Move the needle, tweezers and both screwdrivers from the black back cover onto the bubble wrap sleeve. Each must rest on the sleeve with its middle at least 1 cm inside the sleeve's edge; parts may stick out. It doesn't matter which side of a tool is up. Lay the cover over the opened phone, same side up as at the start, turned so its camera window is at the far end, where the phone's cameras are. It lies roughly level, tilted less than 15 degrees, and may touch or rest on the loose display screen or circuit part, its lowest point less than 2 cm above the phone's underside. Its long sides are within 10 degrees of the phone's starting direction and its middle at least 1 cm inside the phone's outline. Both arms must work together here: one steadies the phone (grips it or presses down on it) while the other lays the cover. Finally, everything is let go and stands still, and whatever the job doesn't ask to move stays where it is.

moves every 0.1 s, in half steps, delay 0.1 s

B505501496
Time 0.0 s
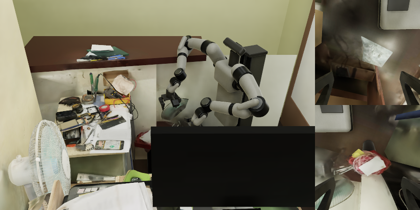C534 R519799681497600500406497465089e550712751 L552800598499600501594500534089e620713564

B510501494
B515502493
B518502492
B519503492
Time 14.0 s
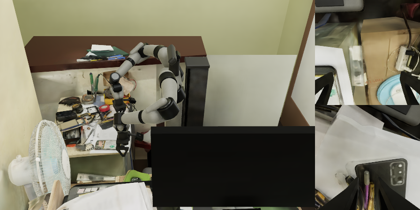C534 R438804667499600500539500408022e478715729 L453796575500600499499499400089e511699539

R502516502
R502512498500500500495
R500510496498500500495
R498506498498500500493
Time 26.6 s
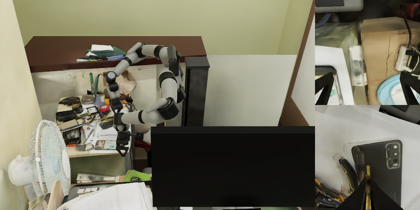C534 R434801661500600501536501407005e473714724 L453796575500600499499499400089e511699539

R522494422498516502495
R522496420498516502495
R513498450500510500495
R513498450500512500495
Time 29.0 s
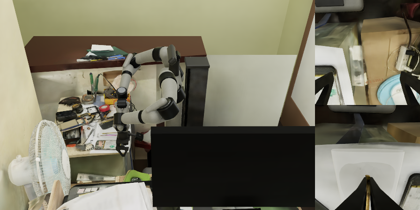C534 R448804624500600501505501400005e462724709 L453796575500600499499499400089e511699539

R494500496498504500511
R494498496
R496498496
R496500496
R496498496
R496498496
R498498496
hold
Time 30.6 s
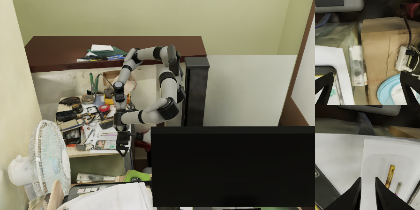C534 R444800636501600500520499402021e466718716 L453796575500600499499499400089e511699539

R473498555502490502500
R477498552502488502505
R475498562500482502500
R467498573502482502500
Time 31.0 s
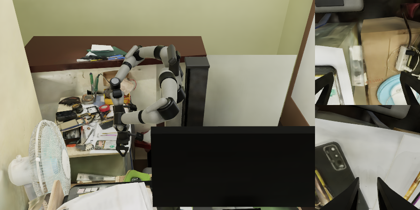C534 R440800645501600500529500404025e469716719 L453796575500600499499499400089e511699539

R475498557502490502500
R483498544502490502500
R483498542500488502500
R483500544500490502500
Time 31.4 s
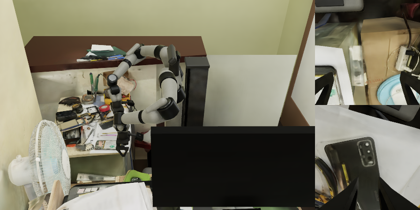C534 R435800656500600500539500408026e472714723 L453796575500600499499499400089e511699539

R485502540502492500500
R493504532502492498500
R492502524
R496506516
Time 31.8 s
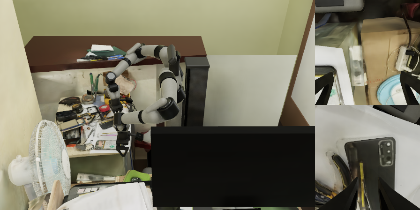C534 R433800661500600500543500410026e472714724 L453796575500600499499499400089e511699539

R498510512
R498512510
R498512510
R498512508502498500500
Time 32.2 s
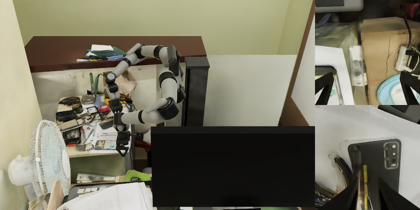C534 R433802662500600500543500410026e473715724 L453796575500600499499499400089e511699539

R498512508
R498508508
R500502506
R500500504
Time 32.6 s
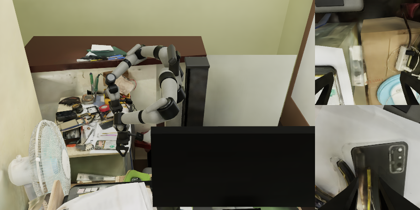C534 R432804664500600501543501409026e473716724 L453796575500600499499499400089e511699539

hold
R498498504
R498498504
hold
hold
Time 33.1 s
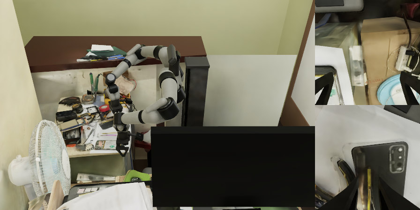C534 R432803664500600501543501410026e473716724 L453796575500600499499499400089e511699539

hold
R498506498500500500490
R498510496500500500490
R500518496500500500494
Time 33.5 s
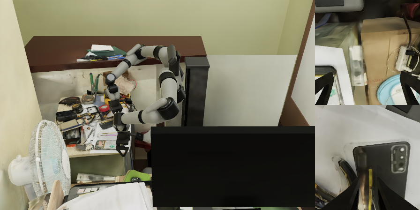C534 R432804664500600502543502410016e472717724 L453796575500600499499499400089e511699539

R502522494
R502520496498500500496
R500514496
R498506496498502502494
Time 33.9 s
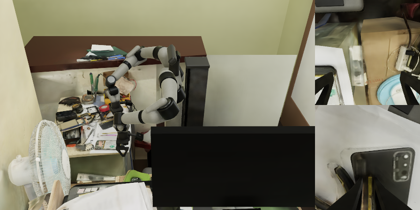C534 R433807664500600501544501410012e472719724 L453796575500600499499499400089e511699539

R498508498
R498508500502500500489
R500506500502500500491
R498506502
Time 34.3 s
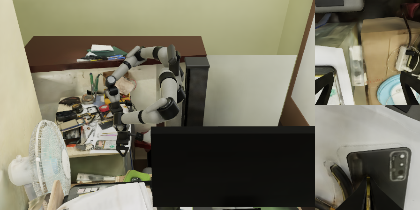C534 R432807663500600500544500410004e472719724 L453796575500600499499499400089e511699539

R500506502
R500504502
R500496502
R500488502
R500476502
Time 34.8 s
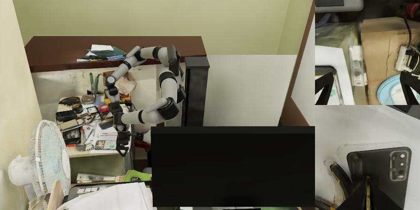C534 R432807663500600501544501410004e472719724 L453796575500600499499499400089e511699539

R502464500
R500464498
R502472500
R504484500
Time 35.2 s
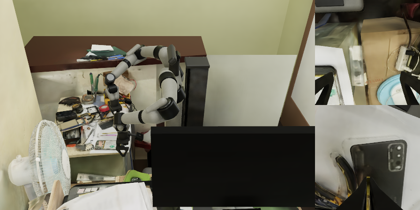C534 R431802663499600501543501410004e472716724 L453796575500600499499499400089e511699539

R506490498
R506492498
R506492498
R506494498
R506494498
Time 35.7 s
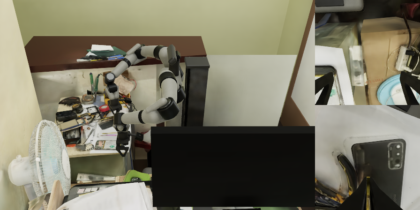C534 R431802663499600501543501410004e472715724 L453796575500600499499499400089e511699539

R504496498
hold
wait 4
R512498480500508500496
R523498460500514500496
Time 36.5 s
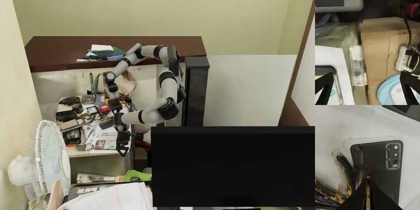C534 R433801662500600501542501409004e472715724 L453796575500600499499499400089e511699539

R531496441498518502496
R529496435498520502496
R535496429498520500496
R533498431500520502496
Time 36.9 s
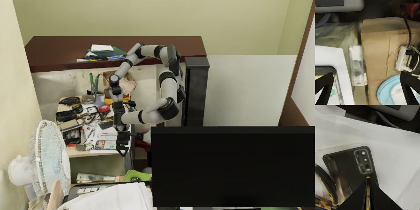C534 R439801653500600501530501405004e472714723 L453796575500600499499499400089e511699539

R535496431500520502496
R537496429498518500496
R535496431498518500496
R533500439498518500496
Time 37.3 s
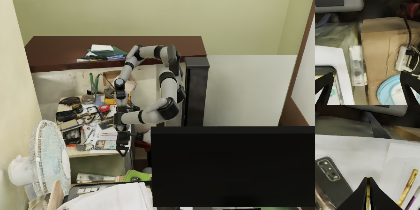C534 R446800640499600501517502401004e469716719 L453796575500600499499499400089e511699539

R531502447498514500496
R523502458498512500496
R515500468498508500496
R510510478
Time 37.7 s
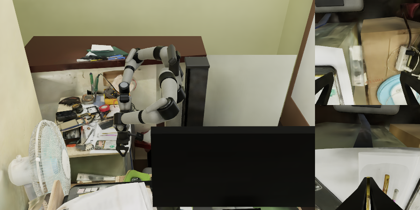C534 R451800631499600501507501400004e466720715 L453796575500600499499499400089e511699539

R508518484500504500496
R506520488
R500516490
R496514492500504500496
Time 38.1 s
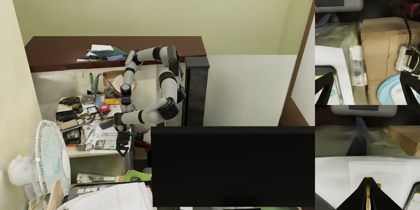C534 R454802628500600501507501400004e465722714 L453796575500600499499499400089e511699539

R496512494
R496510496
R496512498
R494512498
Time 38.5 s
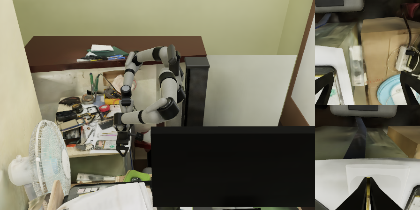C534 R454804628500600501506501400004e465723713 L453796575500600499499499400089e511699539

R494508496
R494506496498504502514
R494504496498502502513
R496500496498502502511
